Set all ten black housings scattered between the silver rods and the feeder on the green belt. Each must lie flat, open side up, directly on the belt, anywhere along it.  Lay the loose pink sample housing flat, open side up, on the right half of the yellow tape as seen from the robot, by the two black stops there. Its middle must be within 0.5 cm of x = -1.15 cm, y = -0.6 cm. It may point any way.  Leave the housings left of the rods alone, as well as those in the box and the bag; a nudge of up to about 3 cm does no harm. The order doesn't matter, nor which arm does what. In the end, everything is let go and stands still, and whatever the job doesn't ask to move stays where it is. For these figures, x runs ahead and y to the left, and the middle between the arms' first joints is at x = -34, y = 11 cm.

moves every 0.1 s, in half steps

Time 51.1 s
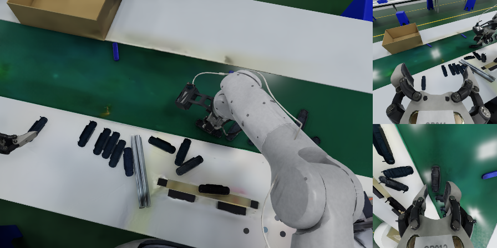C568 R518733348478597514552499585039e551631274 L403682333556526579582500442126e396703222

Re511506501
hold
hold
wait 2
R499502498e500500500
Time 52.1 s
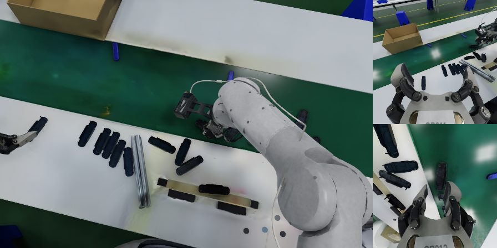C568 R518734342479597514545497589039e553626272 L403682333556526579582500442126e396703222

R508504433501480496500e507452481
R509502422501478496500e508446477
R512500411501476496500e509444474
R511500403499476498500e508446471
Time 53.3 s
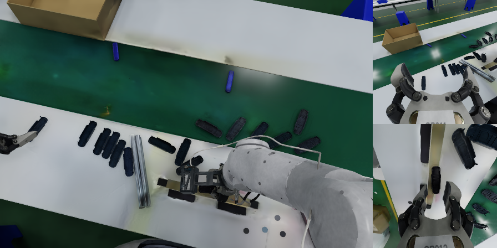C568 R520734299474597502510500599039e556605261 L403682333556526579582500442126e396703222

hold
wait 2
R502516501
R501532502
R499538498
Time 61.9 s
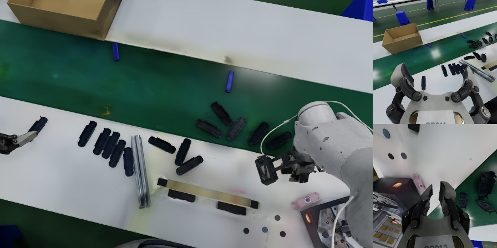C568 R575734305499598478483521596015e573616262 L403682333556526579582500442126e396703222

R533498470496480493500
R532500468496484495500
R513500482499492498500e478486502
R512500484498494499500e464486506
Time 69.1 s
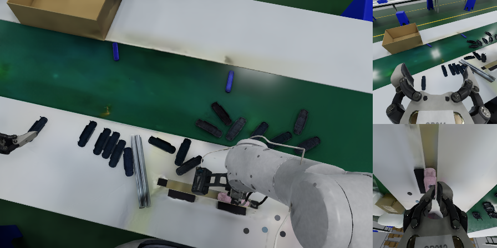C568 R535741295498600494523506597002e551609264 L403682333556526579582500442126e396703222

hold
hold
R501502502500502500514
R501500502500502500512
R502500499500500500508
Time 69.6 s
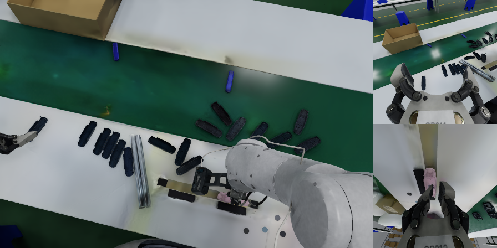C568 R535742295498600494524506597012e551609264 L403682333556526579582500442126e396703222

hold
R500488500e517496495
R500476500e518488491
R496448501500500500525
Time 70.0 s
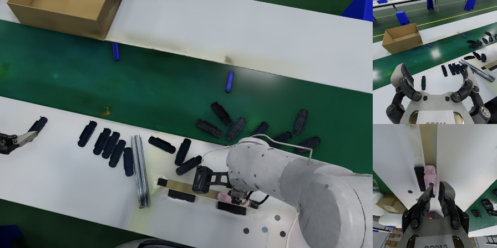C568 R535738295498600493524507597017e553607262 L403682333556526579582500442126e396703222

R498426501500500500525
R499416504502500499515
R499414502
R499448502
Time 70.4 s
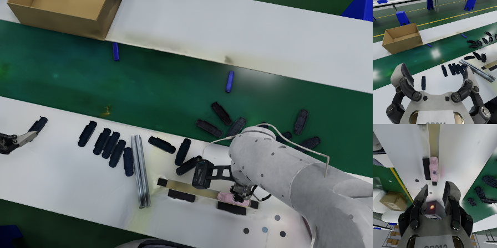C568 R535723295499600494524507597037e554598254 L403682333556526579582500442126e396703222

R499482504
hold
hold
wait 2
R526500509501510504500 L523510500493510506460
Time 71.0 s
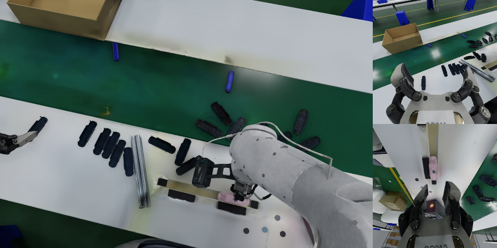C568 R535722296498600494525506597037e555597253 L403682333556527578581500441120e395702222

R550500521504522507500 L544522500486522510460
R569500530504528507500 L550526500485526513460
R569500530506528507500 L548528499487524512460e438458503
R557502525506524507500 L539522499488520510460e444458500
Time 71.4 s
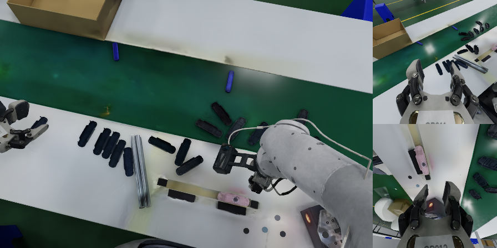C568 R548721301492600498541505591037e563598252 L413686333566538565570501429060e386696224

R557502525506524505500 L539528497487520512472
R565502529506528507500 L543526498489522514488
R560500526506524505500 L539522499491520511500
R560502526506524505500 L539522499491520513500e459460524
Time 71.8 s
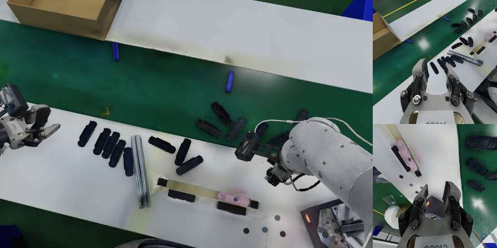C568 R559721306488599504556503583037e570599251 L421691333571548552559501419040e378690228

R563502530506526507500 L544524500490522515500e455454530
R561502524506524505500 L539524497491520513500
R559500524507524502500 L539522499491520513500
R565500529507526504500 L543524498492522515500
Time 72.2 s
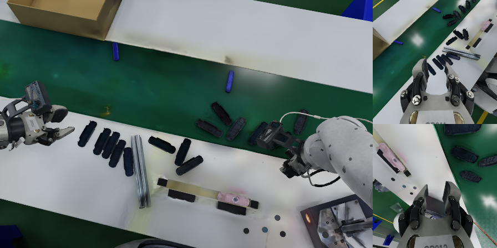C568 R571721311486598511570502572037e576602250 L429695332572558538546501411040e371682235

R560502526507524504500 L537520500493520512500
R559502522507522502500 L541526498492522515500e477456550
R559502524507524502500 L552532499492528521500e477446565
R557502523507522502500 L558534498494530523500
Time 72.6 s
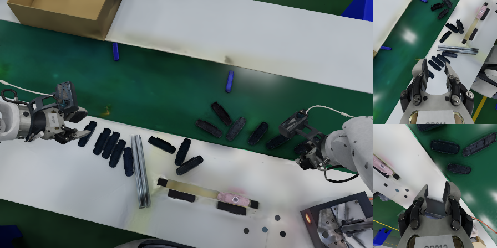C568 R582721316486597518580501559037e581604249 L439701332570568522530501405040e368675247

R547502518504518501500 L558532500494530523500
R536502515504514501500 L558534500494530523500
R531502512504510501500 L556532500498532521500
R518502505502506499500 L558532500498532521500e531484578
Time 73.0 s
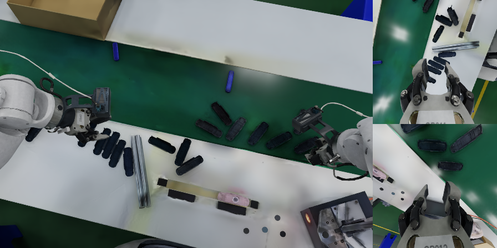C568 R588721319486597522585500552037e583606248 L450708332560579505508501400040e373672263

R507500502 L561530501500530521500e537482577
L555534503501530525500
L558534500502532522500
L561532501504532520500
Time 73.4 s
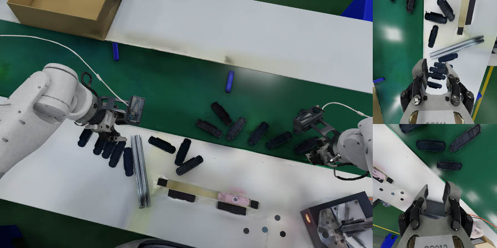C568 R588721319487597522586500552037e583606248 L461715332546588495486501401040e382670277

L556534500504530522500e538438572
L552536501505530524500
L542540502507530525500
L525524501504518515500
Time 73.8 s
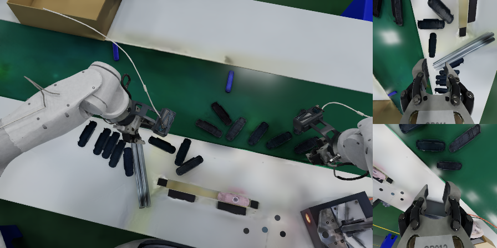C568 R588721319487597522586500552037e583606248 L472722332532594490466502406040e391657291

L519520501504514513500
L526524503503514512500
L531524499503516512500
L511514503504508507500
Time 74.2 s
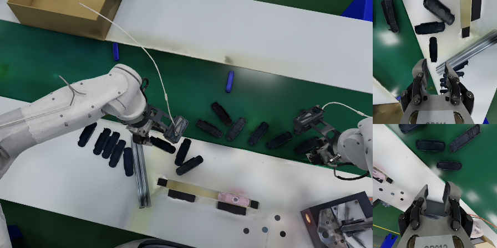C568 R589721319487597522586500552037e583606248 L477726332524596490457501410040e398651296

L511510501
L513512500e515488508
L516514497e518486511
L509510502
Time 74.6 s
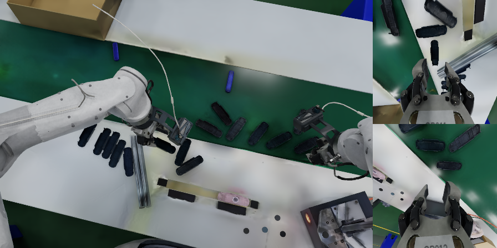C568 R589721319487597522586500552037e583606248 L480729332524597490457501410040e400650298

L507506502
L509506502
L509508502
L510510499e515486508
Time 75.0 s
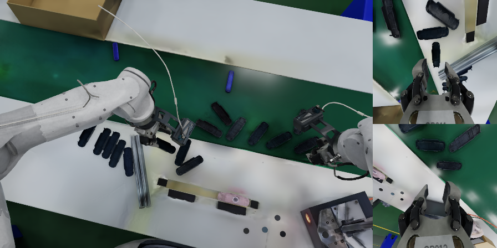C568 R589721319487597522586500552037e583606248 L482730332524596490457502410040e402650298

L508510500e515482508
L501506502
hold
hold
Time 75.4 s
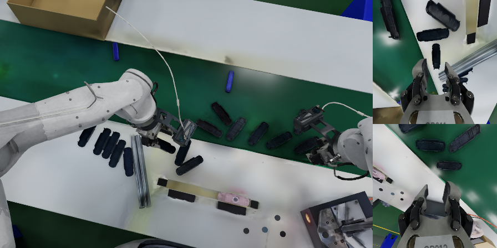C568 R589721319487597522586500552037e583606248 L482731332524597490457501410040e403648299

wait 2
L499530502
L497558503
L497546497
L499528496
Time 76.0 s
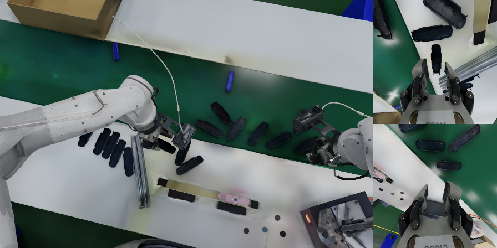C568 R589721319487597522586500552037e583606248 L482739332524597490457502410040e405652299

L502524499e512496505
L501524498e512490507
L496516501
L496508501501500502472
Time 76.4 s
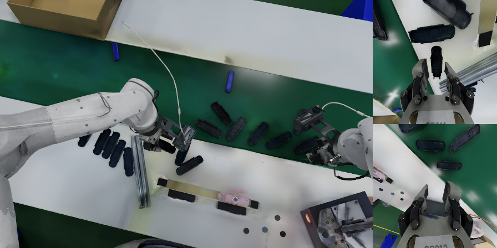C568 R589721319487597522586500552037e583606248 L482743332524597490457502410035e406651300

L498502501500500500472
L499502498498500501483
L499502498498500501486
L500502500500502500486
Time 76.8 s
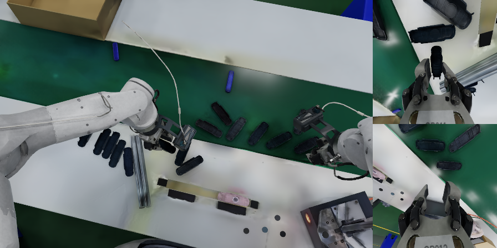C568 R589721319487597522586500552037e583606248 L482743333524597490457501410027e406651300

L499500498500502500486
L499490498
L499480498
L499452502
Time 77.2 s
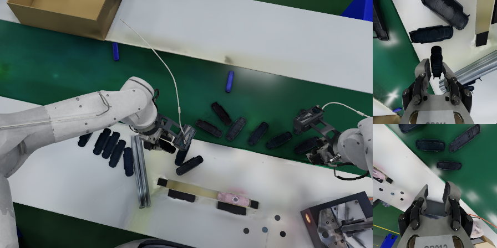C568 R589721319487597522586500552037e583606248 L482740332524597489457500410027e406650300

L499430502e490444503
L500450506e497456503
L498482507
hold
